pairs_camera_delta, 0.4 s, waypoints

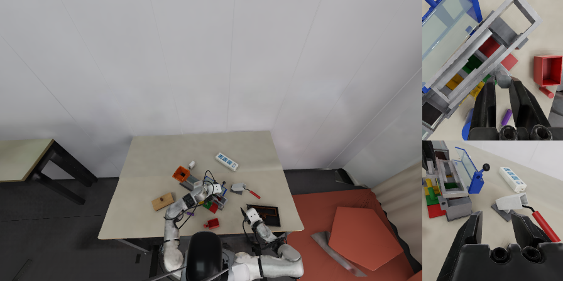R 185 370 931, -40 -45 80, 85 -51 14, 33. L 1 340 985, 32 59 74, 16 73 -66, 14. Camera 1093, -3 -65 -76

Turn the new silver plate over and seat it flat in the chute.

R: position x=+24 y=+1 z=+7 rotation rx=-8.9 ry=-0.1 rz=+5.8 grip=-1 | L: position x=-7 y=-10 z=+10 rotation rx=+0.8 ry=-7.6 rz=+2.1 grip=-14
